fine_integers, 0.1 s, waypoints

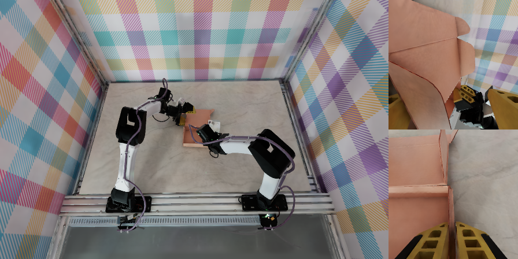R 332 -85 36, 65 -1 -76, -5 -100 -3, 6. L 441 23 61, -9 -91 -41, 7 -41 91, 89. Camera -162 0 963, 50 0 -86, -1 -100 -1
33155,-8500,3618,-29300,963,-10911,586,44096,2331,6130,19916,85,-1353,8868

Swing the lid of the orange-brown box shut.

33307,-8398,3809,-29304,981,-10908,0,44029,2467,7576,19654,-54,-1090,8954
